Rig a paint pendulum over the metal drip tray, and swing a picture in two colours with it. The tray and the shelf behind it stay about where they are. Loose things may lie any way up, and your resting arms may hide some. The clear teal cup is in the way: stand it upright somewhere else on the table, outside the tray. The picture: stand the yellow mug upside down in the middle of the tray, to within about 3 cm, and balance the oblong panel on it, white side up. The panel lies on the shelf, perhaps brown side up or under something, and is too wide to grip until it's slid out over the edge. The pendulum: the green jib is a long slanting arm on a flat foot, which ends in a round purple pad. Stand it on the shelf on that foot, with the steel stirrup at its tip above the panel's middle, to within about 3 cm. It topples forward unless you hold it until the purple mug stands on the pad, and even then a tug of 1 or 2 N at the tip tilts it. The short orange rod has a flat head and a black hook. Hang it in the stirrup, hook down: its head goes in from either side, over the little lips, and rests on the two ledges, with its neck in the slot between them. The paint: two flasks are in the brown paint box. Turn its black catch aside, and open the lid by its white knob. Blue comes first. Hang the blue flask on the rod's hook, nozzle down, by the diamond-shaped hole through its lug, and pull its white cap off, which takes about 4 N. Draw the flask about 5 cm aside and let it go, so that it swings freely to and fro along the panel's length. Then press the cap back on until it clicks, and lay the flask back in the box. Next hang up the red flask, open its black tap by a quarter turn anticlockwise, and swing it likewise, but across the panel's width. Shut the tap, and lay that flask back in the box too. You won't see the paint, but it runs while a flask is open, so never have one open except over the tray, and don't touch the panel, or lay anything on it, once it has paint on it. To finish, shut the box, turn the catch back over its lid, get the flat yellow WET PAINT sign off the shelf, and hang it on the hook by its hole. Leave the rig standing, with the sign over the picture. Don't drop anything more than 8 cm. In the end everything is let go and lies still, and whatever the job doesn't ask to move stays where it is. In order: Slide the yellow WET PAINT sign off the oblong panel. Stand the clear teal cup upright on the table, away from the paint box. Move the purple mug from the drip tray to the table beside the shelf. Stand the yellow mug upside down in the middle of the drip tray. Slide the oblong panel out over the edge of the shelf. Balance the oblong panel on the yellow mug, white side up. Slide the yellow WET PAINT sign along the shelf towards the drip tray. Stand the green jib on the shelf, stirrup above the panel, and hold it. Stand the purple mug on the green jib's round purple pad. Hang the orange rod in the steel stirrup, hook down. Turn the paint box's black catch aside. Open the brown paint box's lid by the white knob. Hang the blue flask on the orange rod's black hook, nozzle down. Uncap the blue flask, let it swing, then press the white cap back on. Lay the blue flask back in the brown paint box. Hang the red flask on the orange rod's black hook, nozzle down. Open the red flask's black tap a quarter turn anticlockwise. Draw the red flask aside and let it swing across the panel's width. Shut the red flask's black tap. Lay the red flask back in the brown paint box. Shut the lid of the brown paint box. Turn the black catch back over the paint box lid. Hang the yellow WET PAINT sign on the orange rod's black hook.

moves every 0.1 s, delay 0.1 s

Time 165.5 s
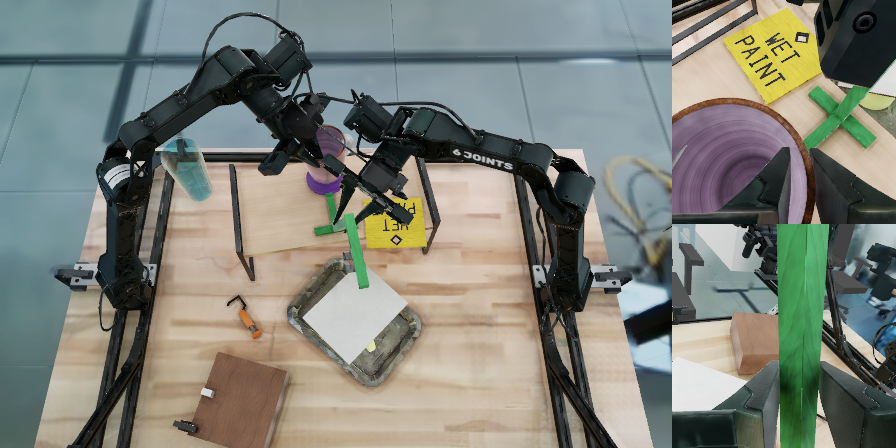C565 R493700337442527424419471552020 L484704372559575469451503413010

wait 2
L500502501
L501505501500501501491
L501508500
L502510500500501501491
L502512500
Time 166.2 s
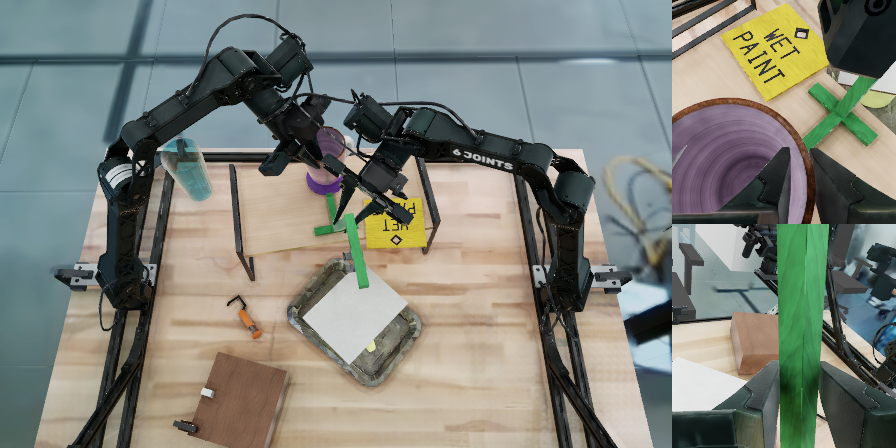C565 R493700337442527424419472552020 L485707373558575468450502413010

L502512500500501502491
L501511501
L501507501
L501505500
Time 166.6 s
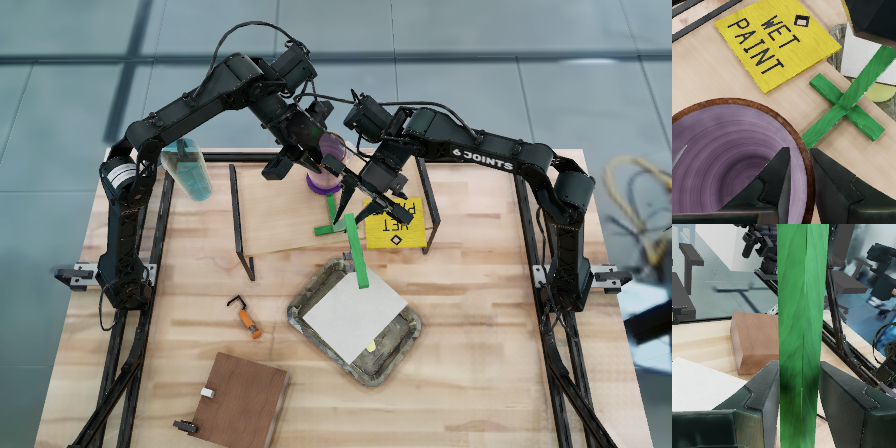C565 R493700337442527424419472552020 L485710373556576468450501414010

L500503499
L500502499500500500525
L500501500500500500525
L500501500499500501520
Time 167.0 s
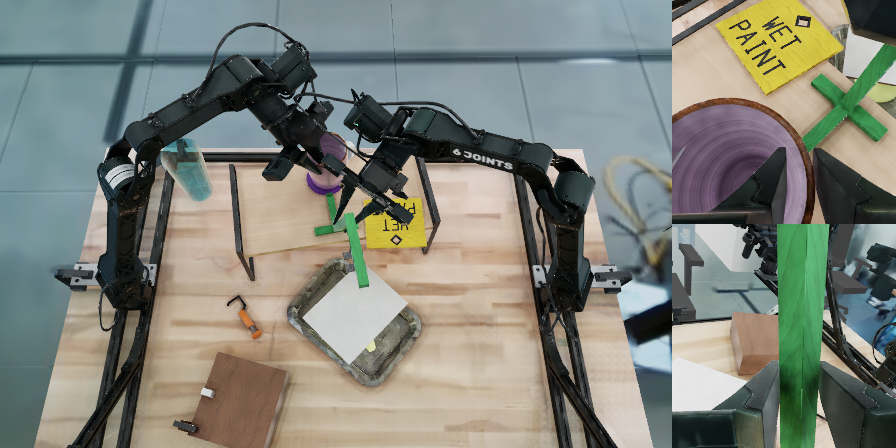C565 R493700337441527424419472552020 L485710373557576468449502414030

hold
L499502500
hold
hold
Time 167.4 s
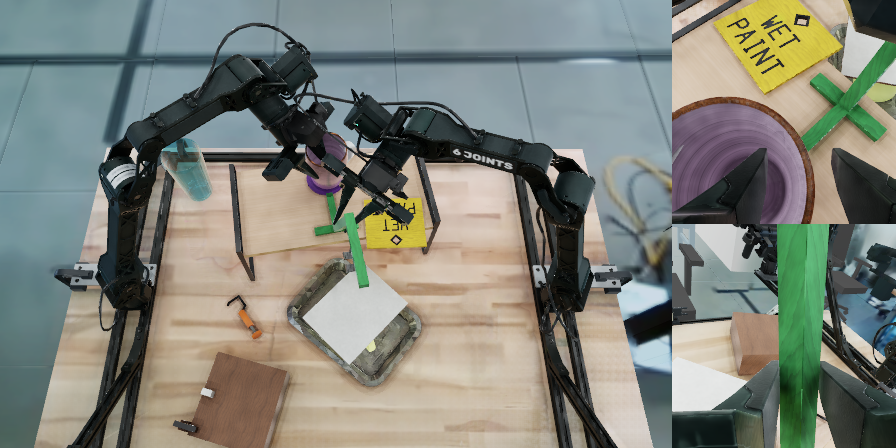C565 R493700337441527424419472552020 L485711373557576468449501414034

L498497501
L496494502
L493491504
L491490505
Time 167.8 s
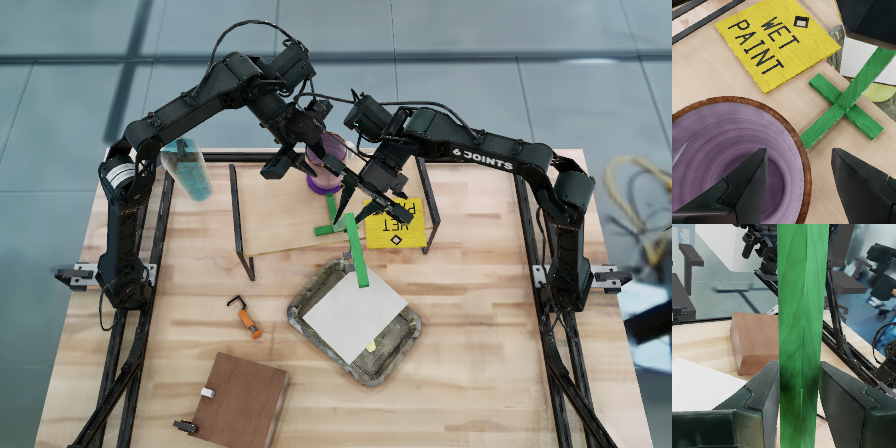C565 R493700337441527424419472552020 L484708373557576468449501414034

L490489505
L493492503
L494492503
L493491503
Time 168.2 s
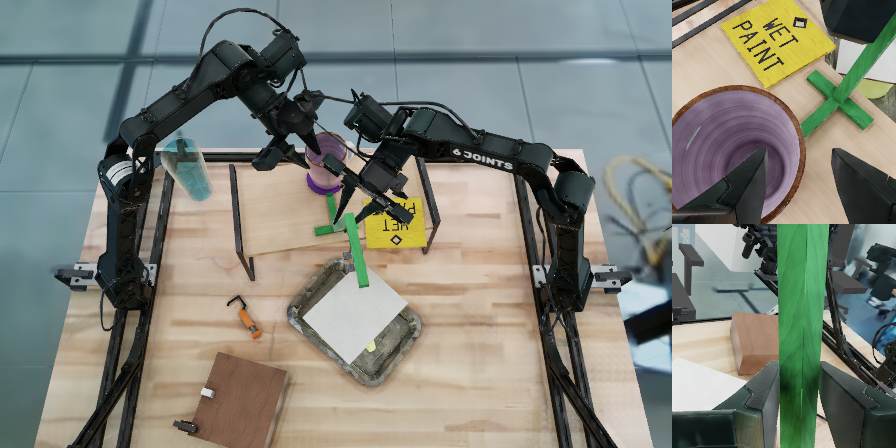C565 R493700337441527424419472552020 L481705375557576468449501414034

L491489504
L490488504
L491489505
L494492503
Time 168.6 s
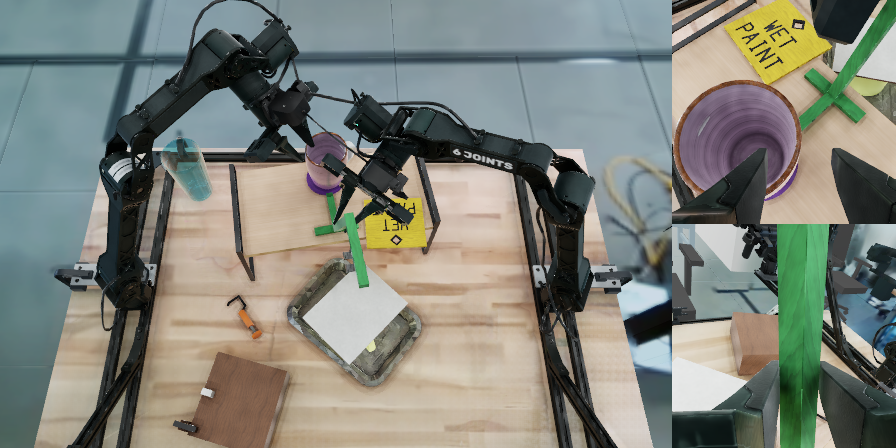C565 R493700337441527424419472552020 L477700377557576468449501414034

L498497501
hold
hold
hold
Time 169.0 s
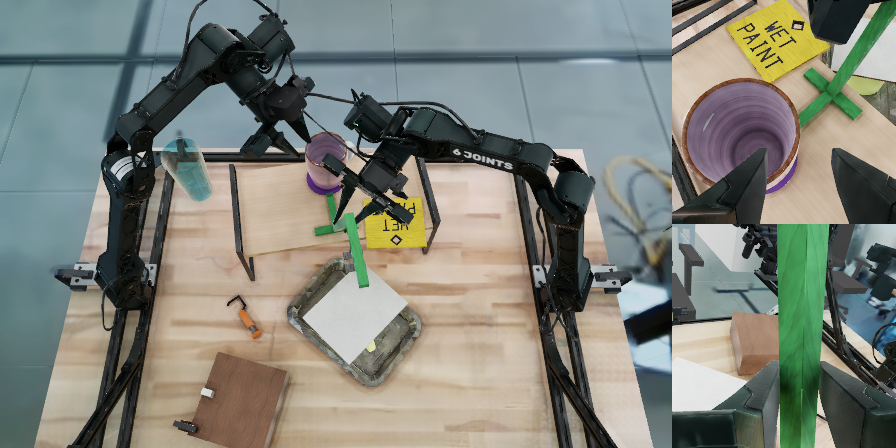C565 R493700337441527424419472552020 L477699377557576468449501414034

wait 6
R500500500500501500526
R500501500500501500526
R500500499500500500519
R500496499
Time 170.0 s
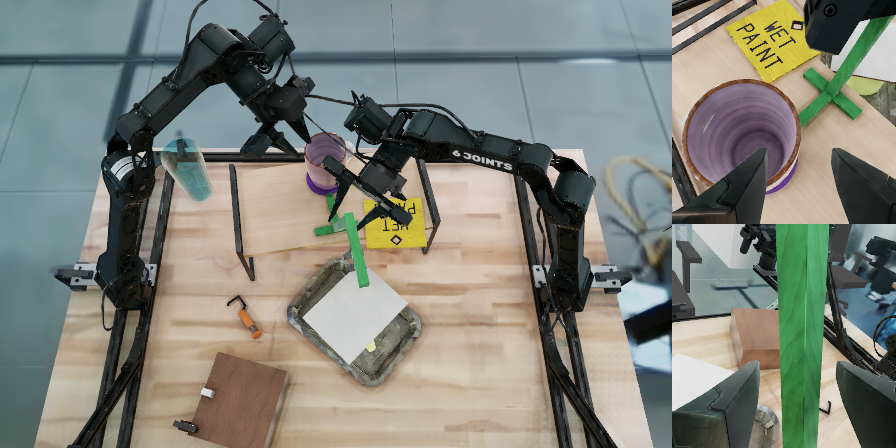C565 R493701338441528424419473553042 L477699377557576467449501414034

R500497500
hold
hold
R502499503
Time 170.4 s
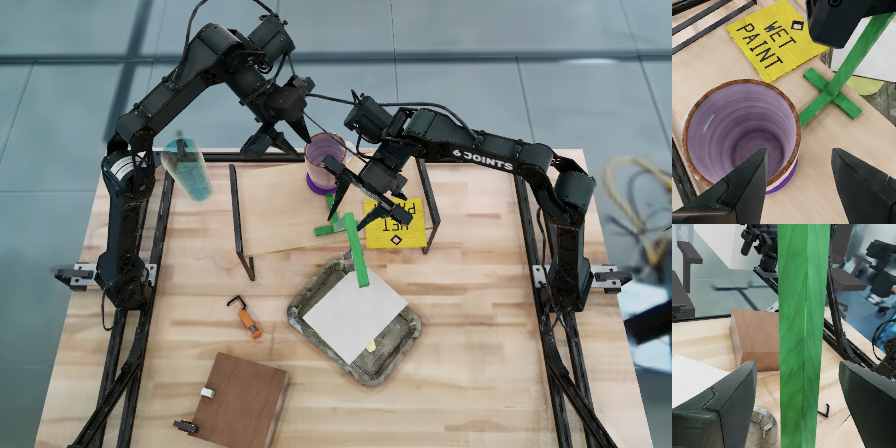C565 R493701338441528424419472552044 L477699377557576467449501414034

R505498506
R507497509
R507496509
R506497508
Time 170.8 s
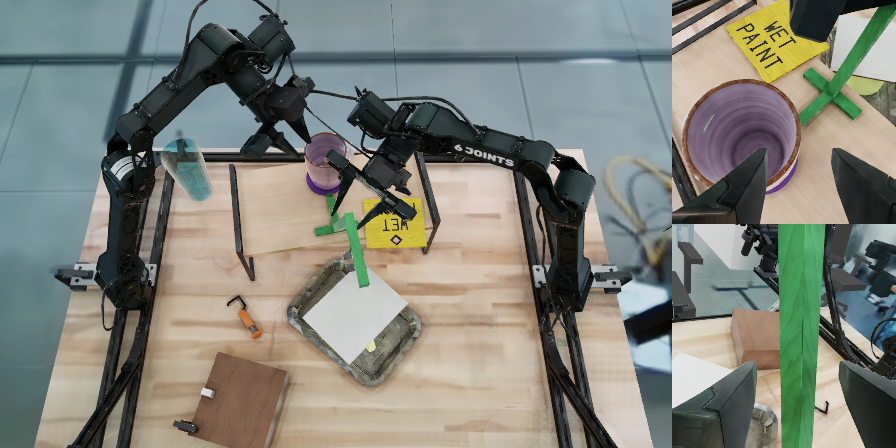C565 R495700340441528424420472552044 L477699377557576467449501414034

R506497508
R505497507
R503499504
R503499503
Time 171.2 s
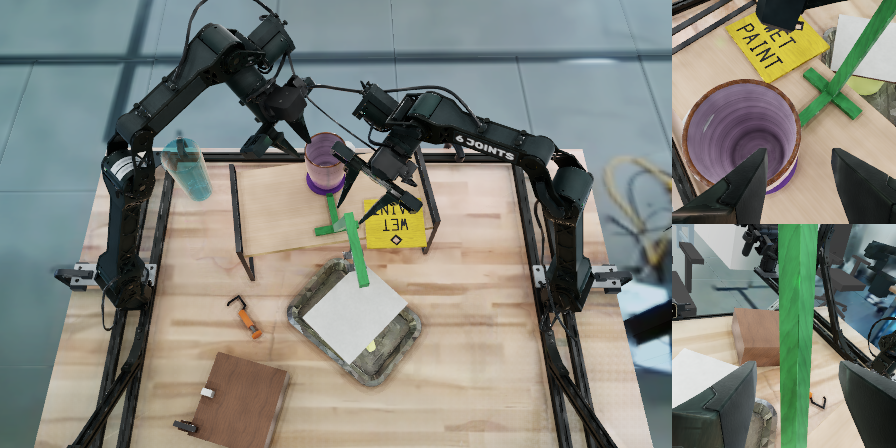C565 R497698343441528424420472552044 L477699377557576467449501414034

R503498504
R504498505
R504498504
R503499504
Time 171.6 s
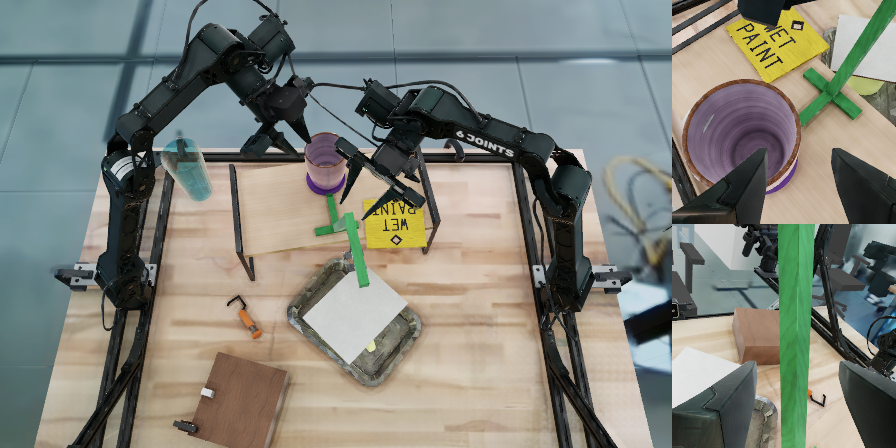C565 R498698345441528424420472552044 L477699377557576467449501414034

R502499504
R502499503
R502498503
R503498503
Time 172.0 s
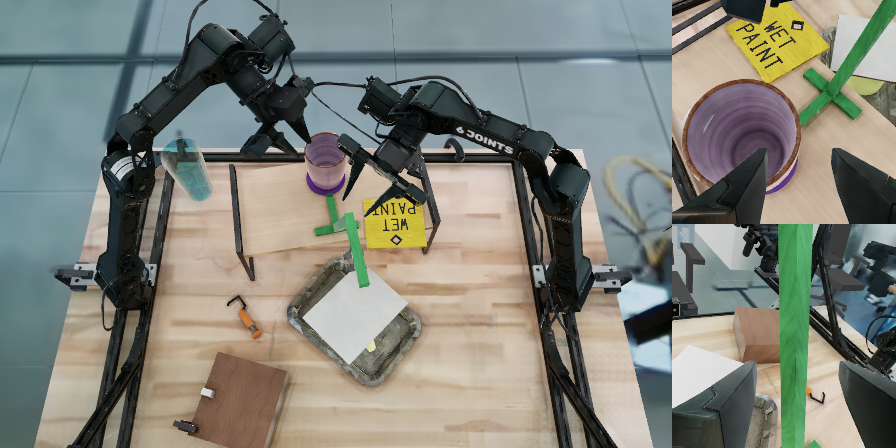C565 R499697346441528424420472553044 L477699377557576467449501414034

R503499503
R502499503
R502499503
R502499503
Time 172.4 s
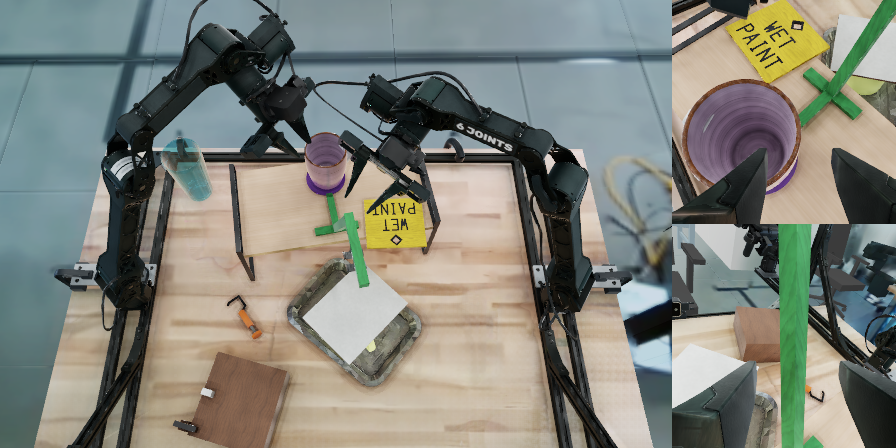C565 R500697347441528424420472552044 L477699377557576467449501414034

R502499503
R502499503
R502499503
R501499502
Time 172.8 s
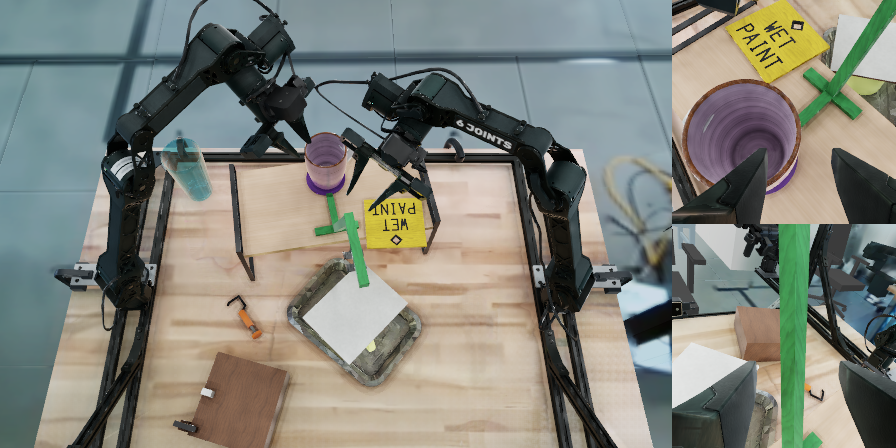C565 R501696348441528424420472552044 L477699377557576467449501414034

hold
hold
hold
hold
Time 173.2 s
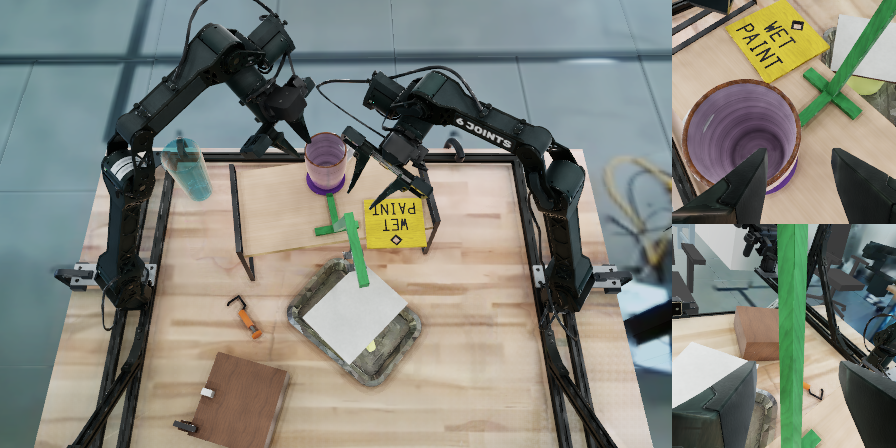C565 R501696349441528424420472552044 L477699377557576467449501414034

L499499491501501501500
L498497468503503505500
L492494441506506509500
L482493421509508510500
L470496415511508511500
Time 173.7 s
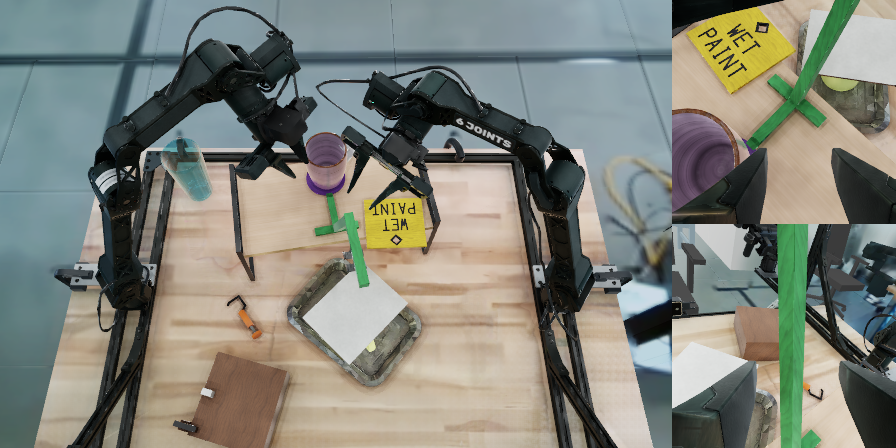C565 R501696349441528424420472552044 L474697361548582469443502418034

L460500421512508509500
L457503435512507507500
L461505455510505504500
L474505474507503502500
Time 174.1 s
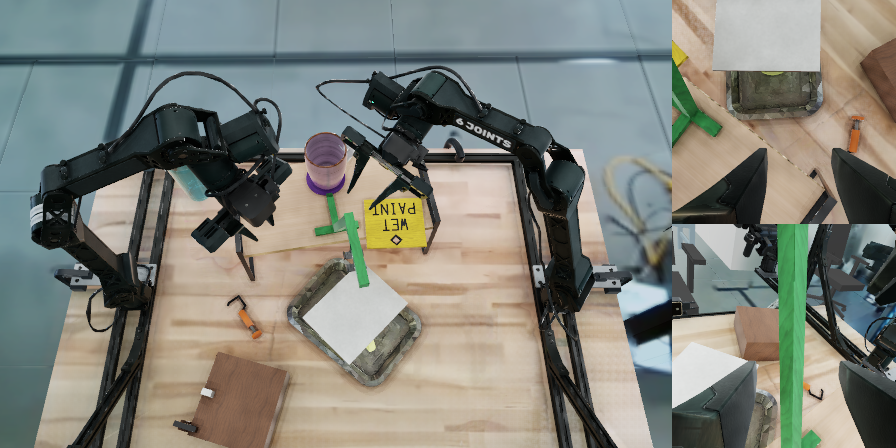C565 R501696349441528424420472552044 L457697330535592480433510427034

L489502491
L498501499
hold
hold
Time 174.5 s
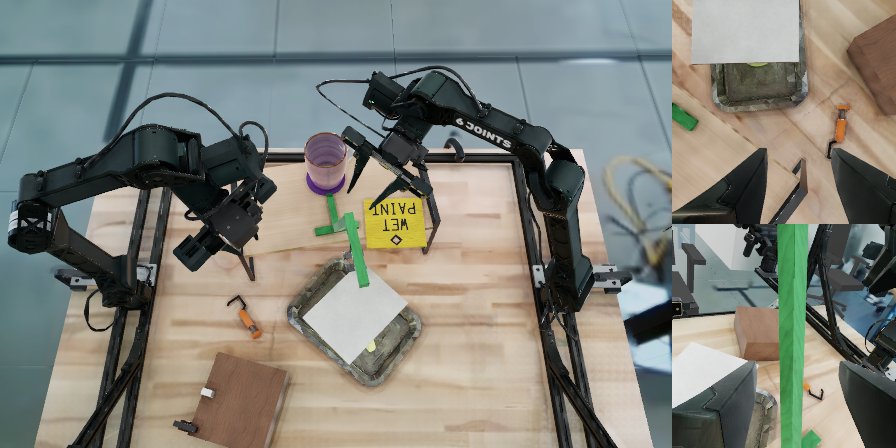C565 R501696349441528424420472552044 L454697327534592483432511427034

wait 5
L501504499
L504517496500500503500
L506533492501501506500
L506548487502502509500
L503561484503502511500
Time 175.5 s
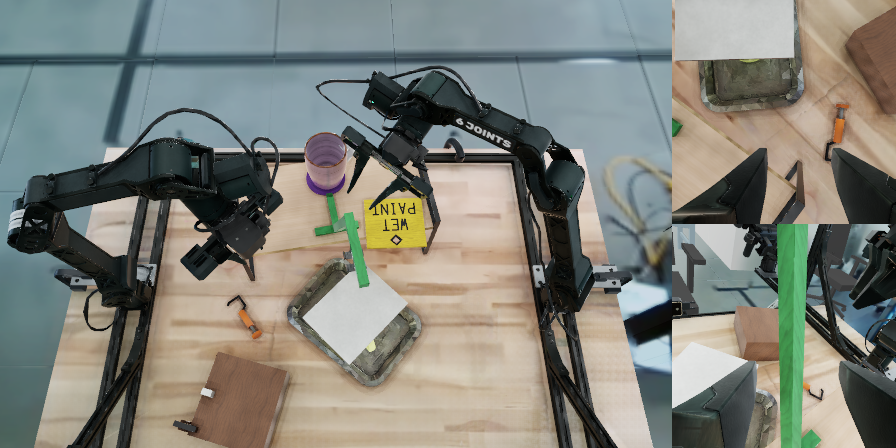C565 R501696349441528424420472552044 L456709324528595483430508429034

L497569482504502511500
L490572482505502511500
L483570483505503511500
L478564486505503510500
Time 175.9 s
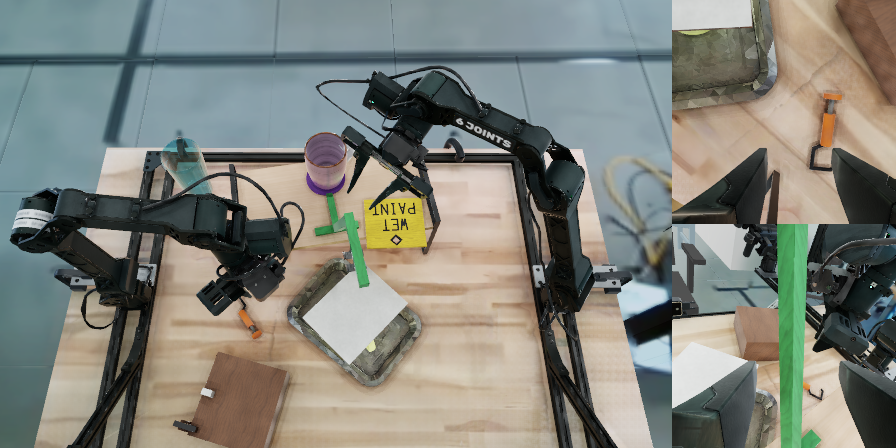C565 R501696349441528424420472552044 L453733318514598488428502431034

L476555489505502508500
L479542493505502506500
L486525496503501504500
L495509498
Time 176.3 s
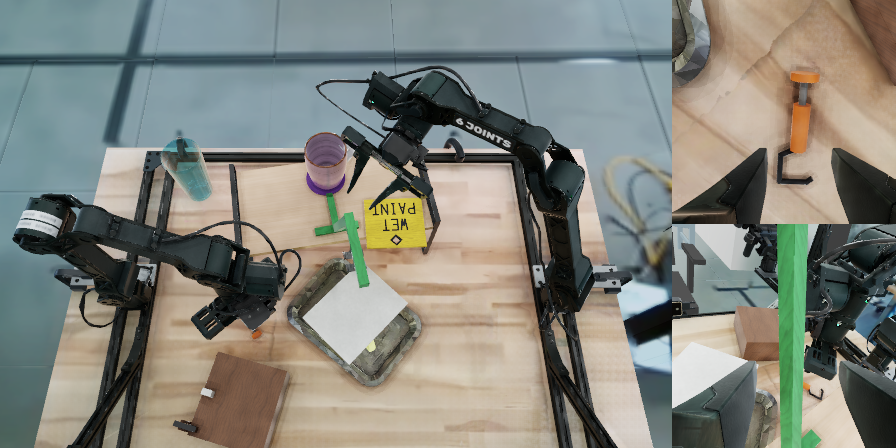C565 R501696349441528424420472552044 L443753314503600495425499434034

hold
hold
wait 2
L500503500
L500507500500502500500
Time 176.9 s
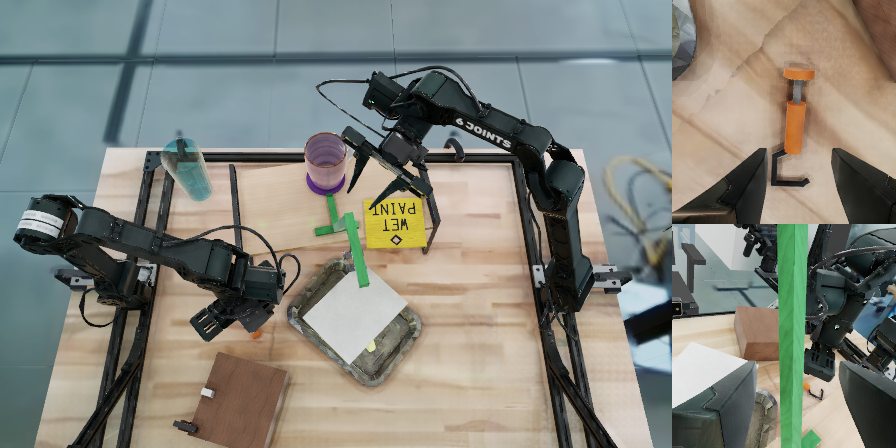C565 R501696349441528424420472552044 L443754314503600495425499434034

L499512499
L500514498500502500500
L500514499500502500500
L500514499500502500500
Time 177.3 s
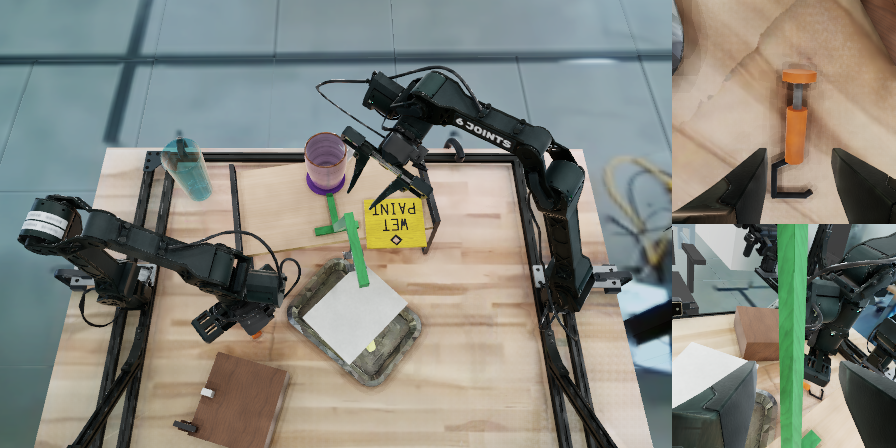C565 R501696349441528424420472552044 L443759314503600495424499435034

L500515499500502500500
L500515499500502500500
L500509499
L500509499
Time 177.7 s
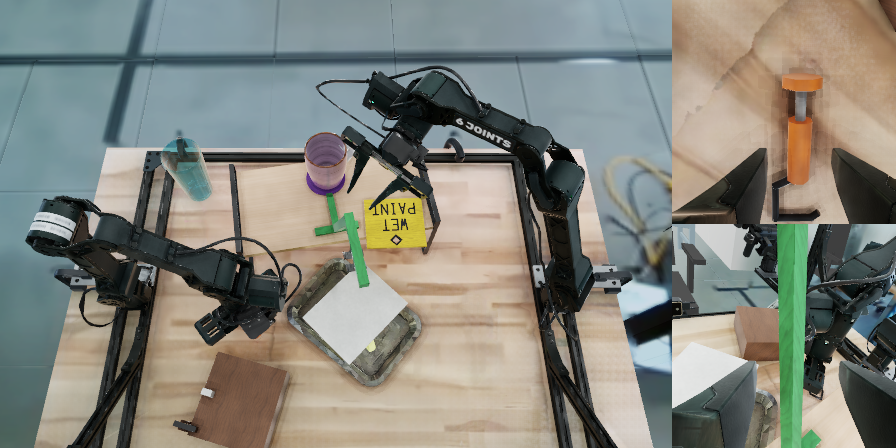C565 R501696349441528424420472552044 L443764313503600495422499437034

L500511499
L500509500500501500500
L500508500
L500509500
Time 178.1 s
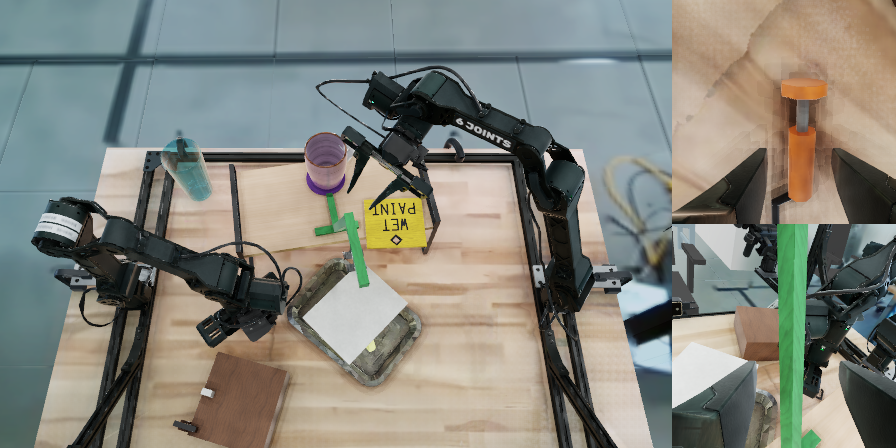C565 R501696349441528424420472552044 L443767313503600495422499438034

L500507499
L499503500500500501472
L500501500500500500472
L500500500500500500483
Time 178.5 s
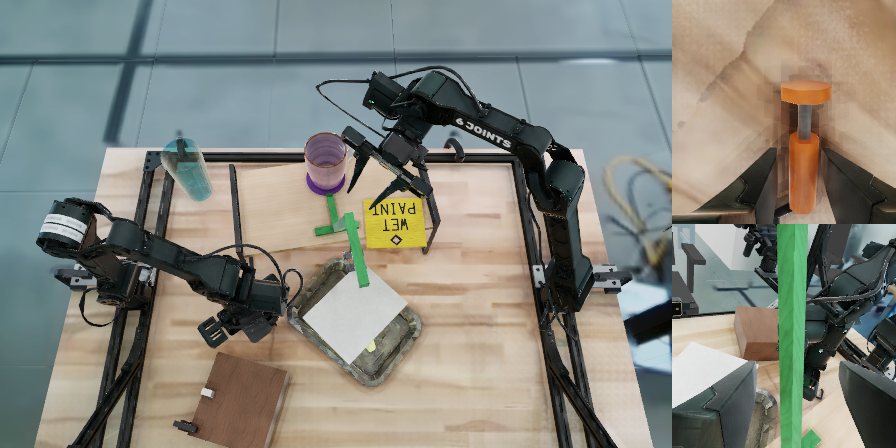C565 R501696349441528424420472552044 L443769313503600495421499438018

L499500500500500500493
L500500500500500500493
L500500500500500500493
L500498500
L499496500
L500491500
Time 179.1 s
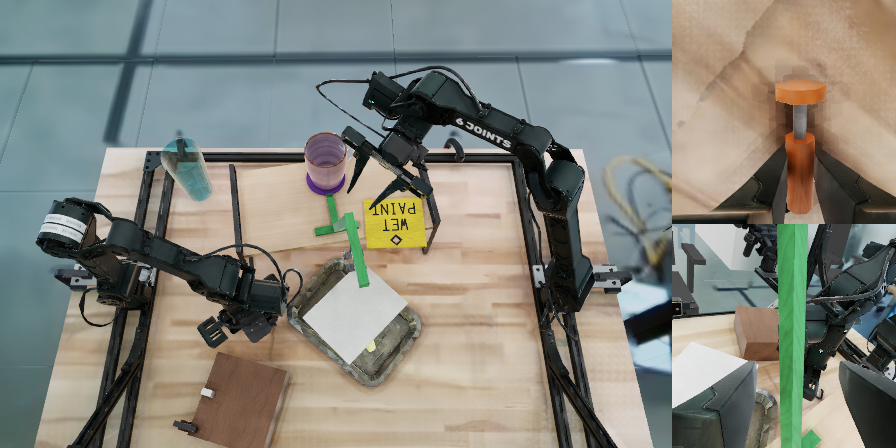C565 R501696349441528424420472552044 L443769313503600495421499438013

L501488500
L500486500
L500485500
L500485500
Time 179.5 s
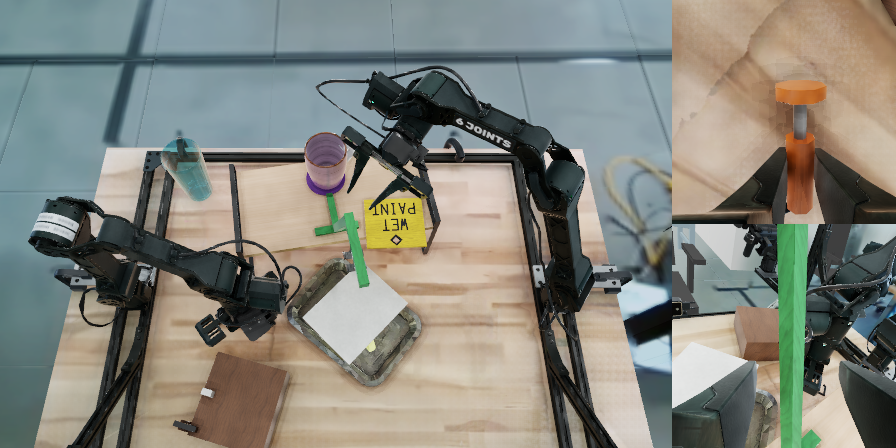C565 R501696349441528424420472552044 L443763313503600495421499438013

L501489500
L500495500
hold
hold
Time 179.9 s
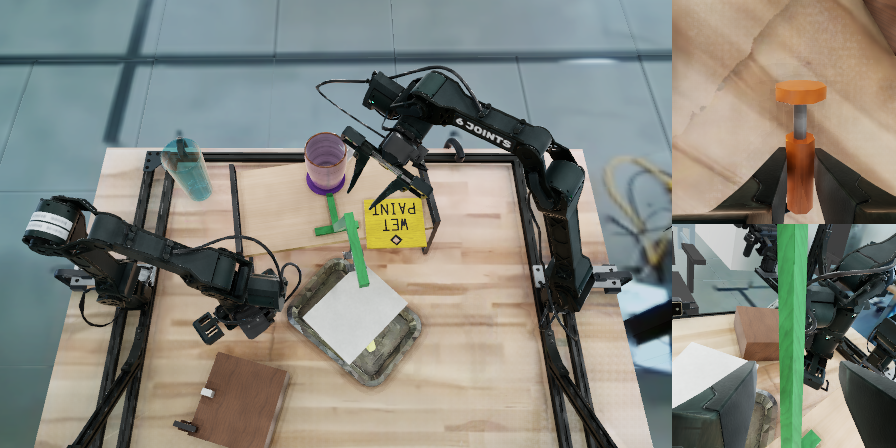C565 R501696349441528424420472552044 L443761313503600495421499438013

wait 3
L504498501502499498490
L512493504506497491490
L522485506511493481490
L531475508513488472490
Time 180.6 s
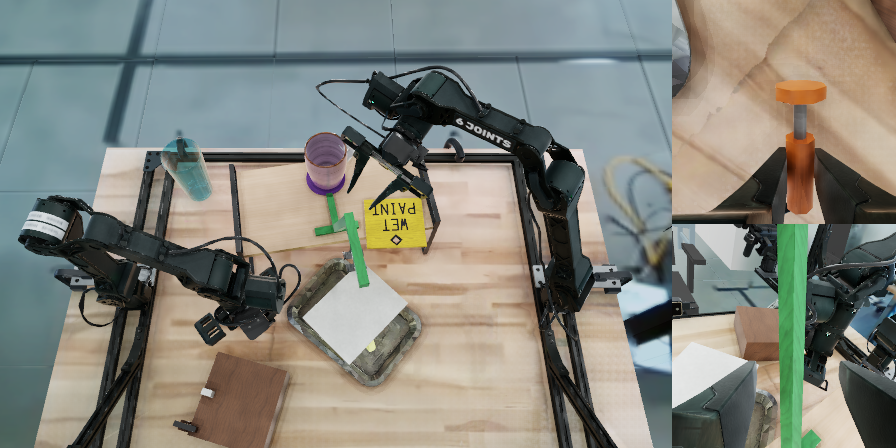C565 R501696349441528424420472552044 L448758314515599503424513436013

L535463508512484466490
L533453506509482462490
L527448504504481461490
L518450503500482465490
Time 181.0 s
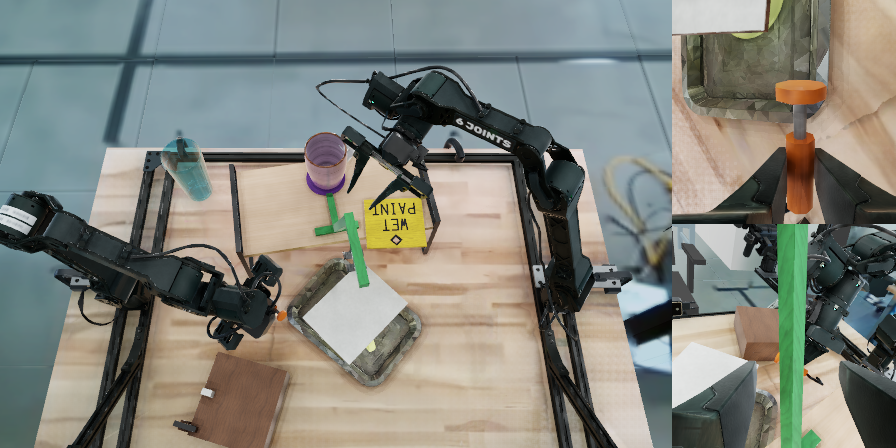C565 R501696349441528424420472552044 L461741316558577524458554427014

L511458503497486472490
L505473501497491482490
L501489501499496493490
L500498501
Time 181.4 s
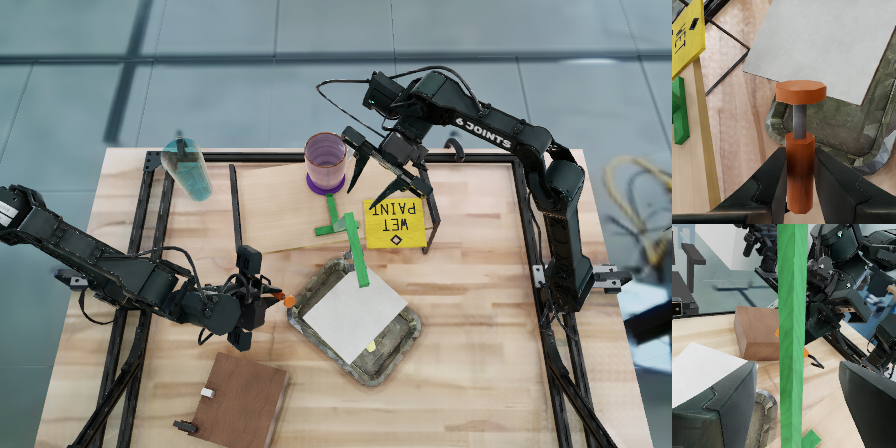C565 R501696349441528424420472552044 L465729317574559532485560422014

hold
hold
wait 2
L503496499499499497490
L513484498498496491490
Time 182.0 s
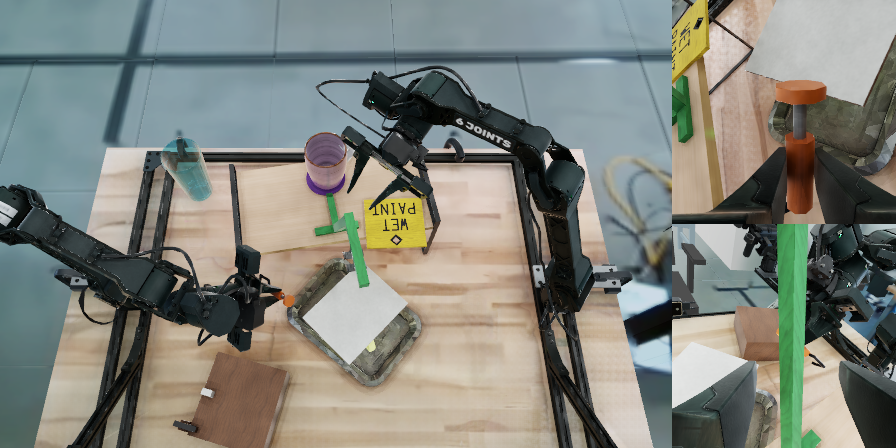C565 R501696349441528424420472552044 L465729317574559532485560422014

L525469496496492483490
L534455495493488476490
L537445494490486471490
L535440494487484468490
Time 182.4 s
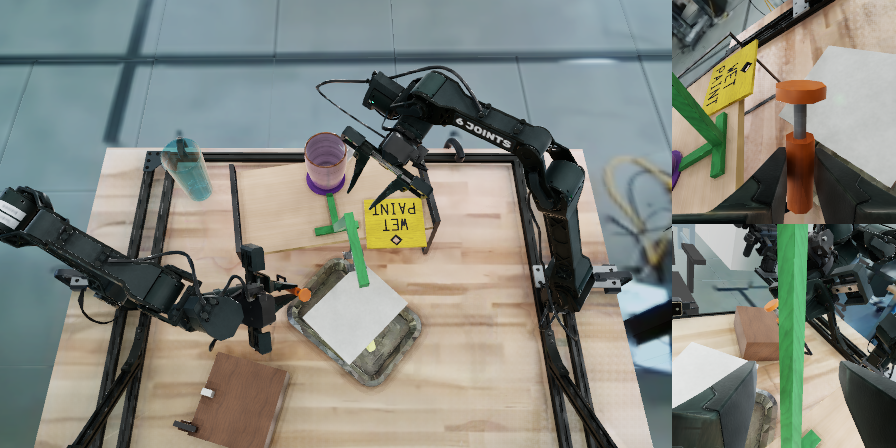C565 R501696349441528424420472552044 L478713315584538539515554417014

L529440495485483467490
L523444496483483468490
L516451497483485470490
L510461497484487474490
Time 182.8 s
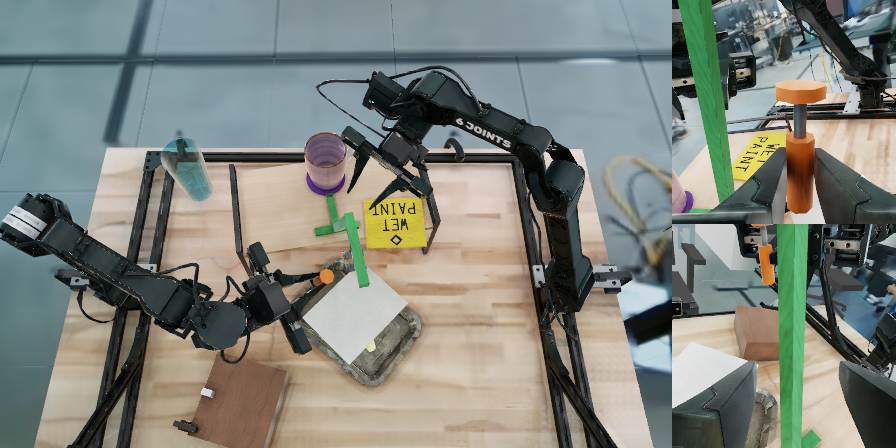C565 R501696349441528424420472552044 L489690312584509554552520417014

L505473499487490480490
L502485500492494489490
L501494500497498496490
hold
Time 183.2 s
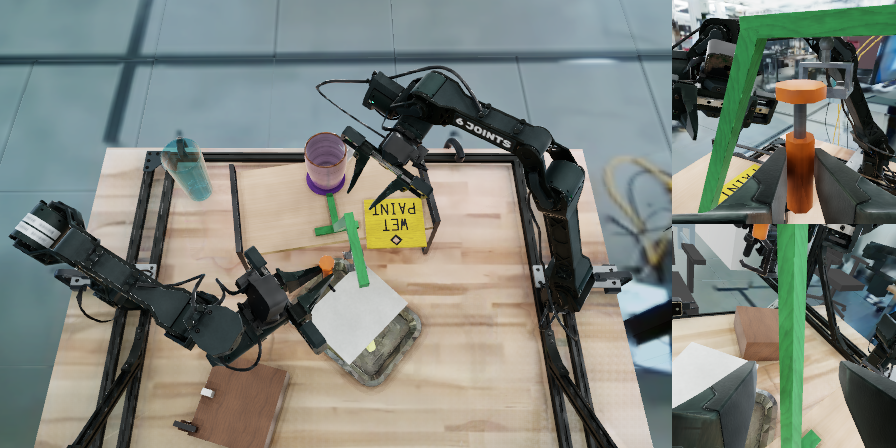C565 R501696349441528424420472552044 L490683312579501561561499421014

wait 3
L501501500
L503501501
L505500501500501501490
L507500502
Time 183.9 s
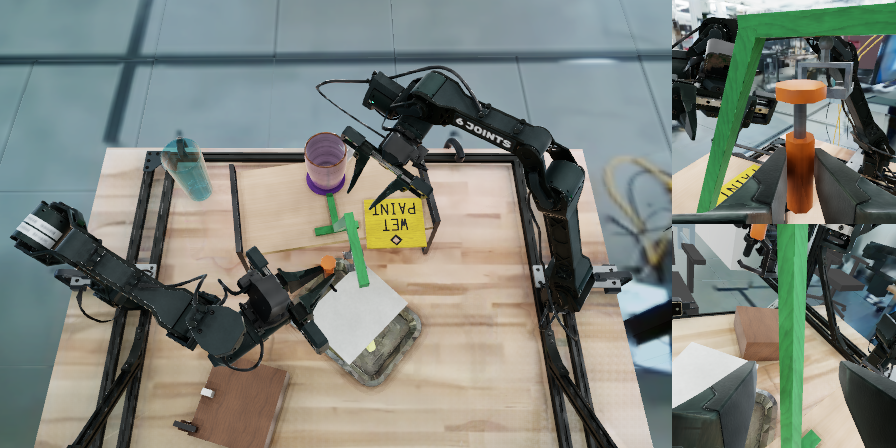C565 R501696349441528424420472552044 L491683312579501561561500421014

L506500501499501501490
L503501500
hold
L501499500
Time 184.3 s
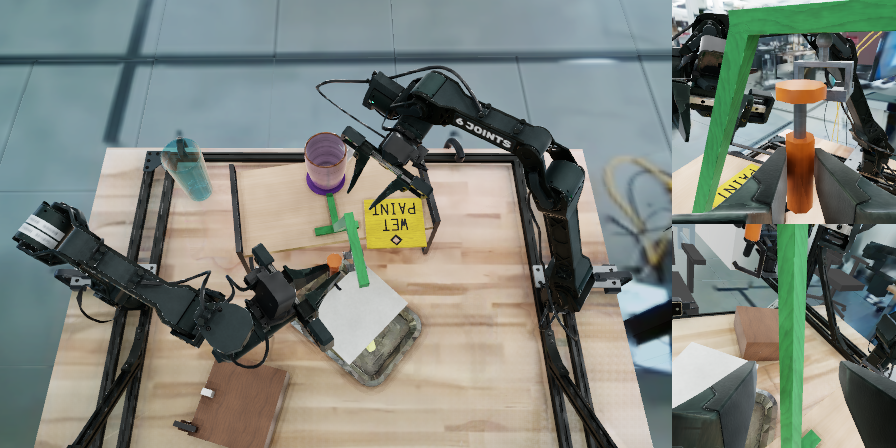C565 R501696349441528424420472552044 L493683313579502561561500421014

L503499500
L504500500
L505500501
L505500502
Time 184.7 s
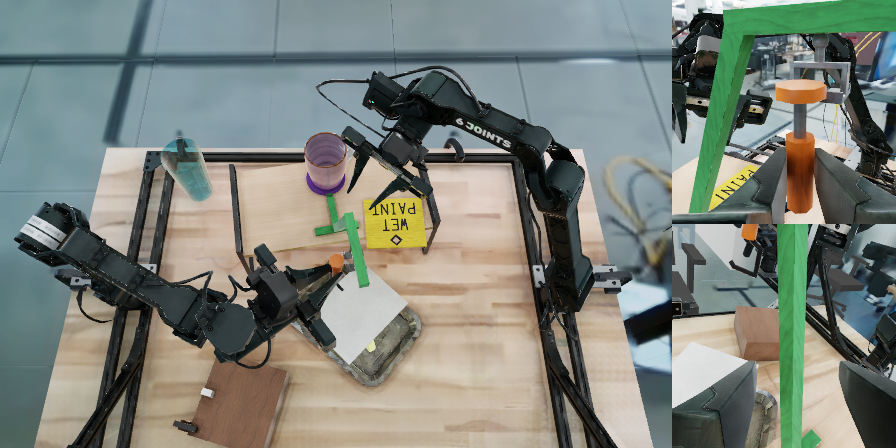C565 R501696349441528424420472552044 L494684313580502561561500420014

L503499501
L503499500
L504500500
L505499501
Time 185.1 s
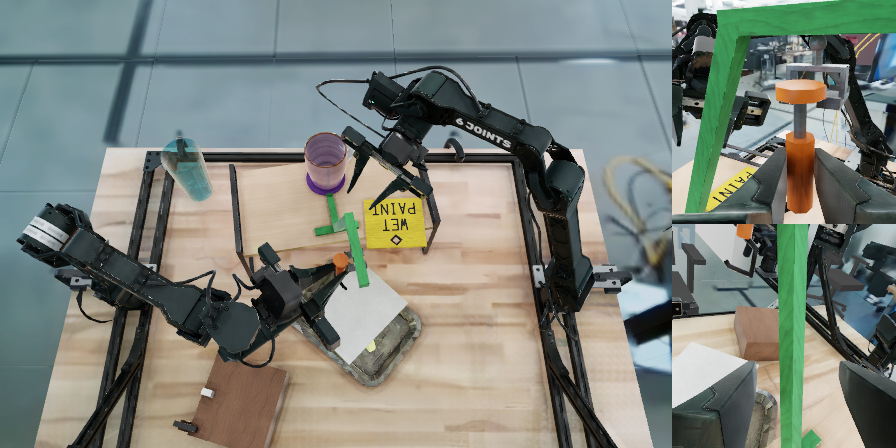C565 R501696349441528424420472552044 L495683313580502561561500420014

L505500501
L505499502
L505499502
L505499501
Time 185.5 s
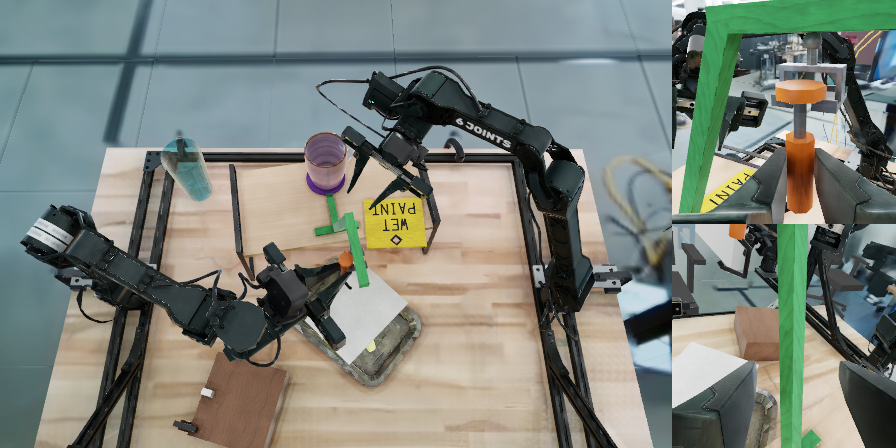C565 R501696349441528424420472552044 L497683314580502561561500420014

L505499501
L503500500
hold
hold
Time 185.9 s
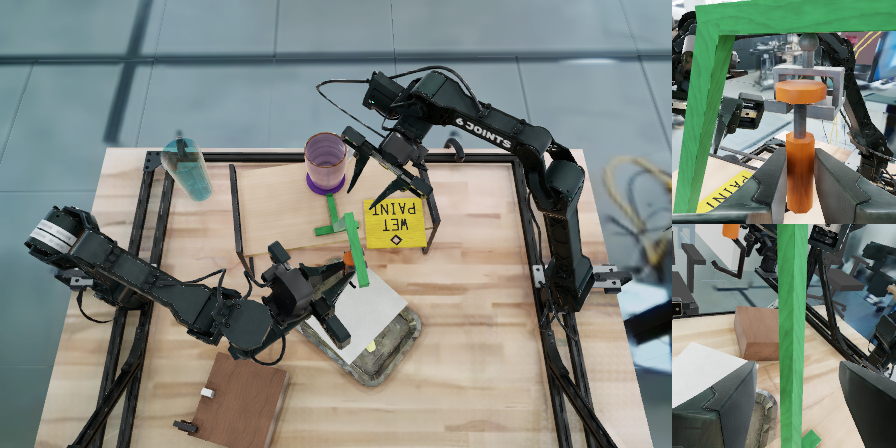C565 R501696349441528424420472552044 L499683314580503561561500420014

hold
L501500501
L502500500
L504499501
L505499501
L505500501
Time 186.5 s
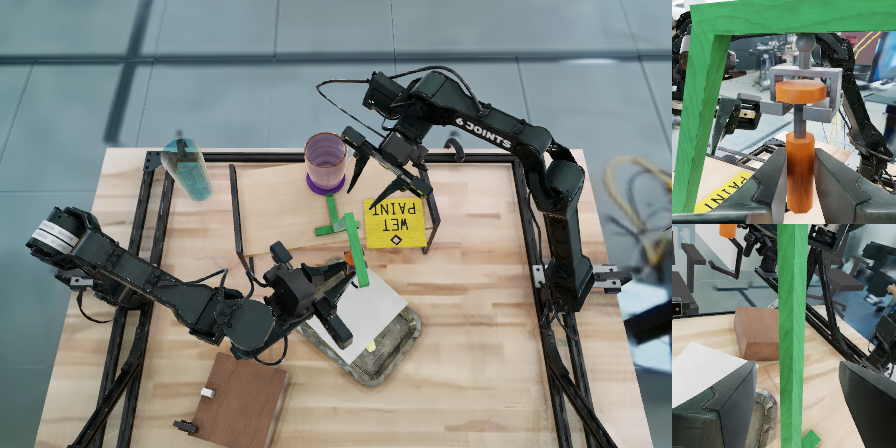C565 R501696349441528424420472552044 L500683314580503561561500420014

L503499501
hold
hold
L501501500
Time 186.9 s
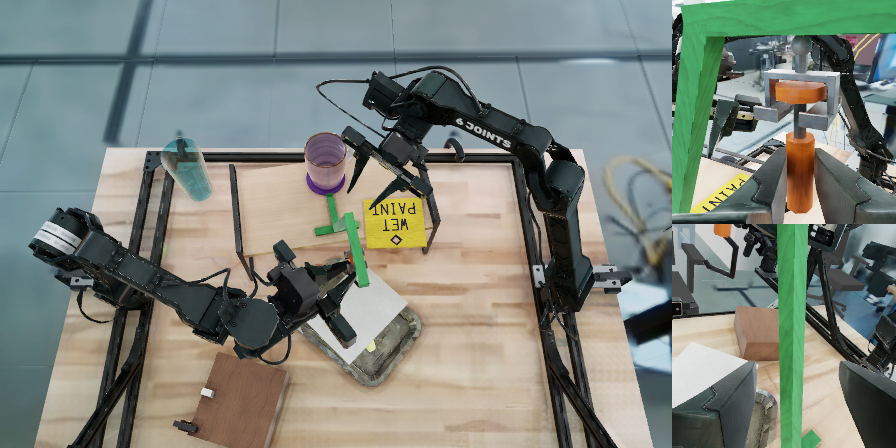C565 R501696349441528424420472552044 L501683314580503561561500420014

L501502500
L500503500
L500505500
L500503500
hold
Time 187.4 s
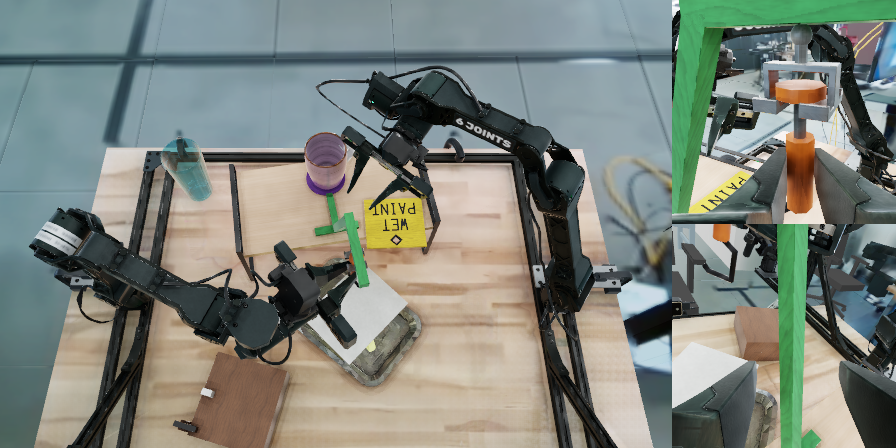C565 R501696349441528424420472552044 L501684314580503560561500420014

hold
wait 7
L500500500500500500517
L500500500500500500517
L500501500501500500514
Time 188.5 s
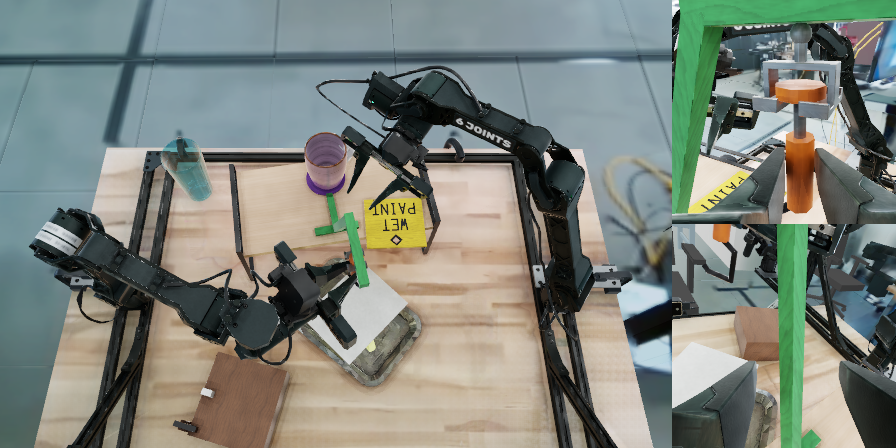C565 R501696349441528424420472552044 L501684314580503560561500420022

hold
hold
hold
hold
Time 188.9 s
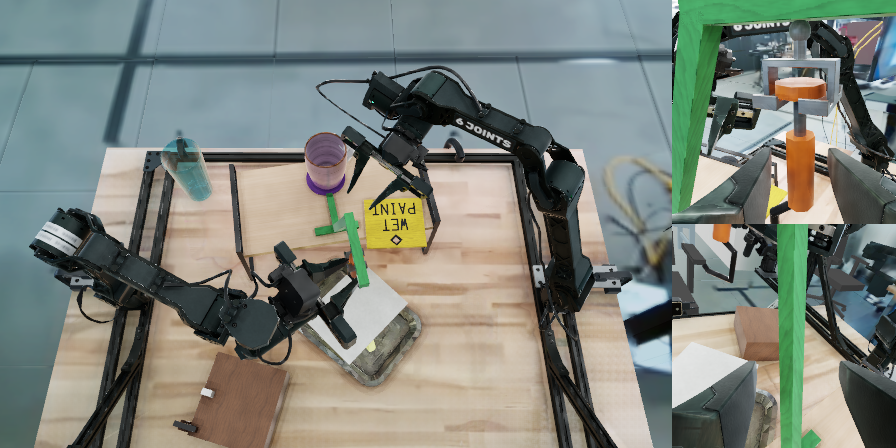C565 R501696349441528424420472552044 L501685314580502560560501420029

L497500498
L495500496
L492500495
L492500494
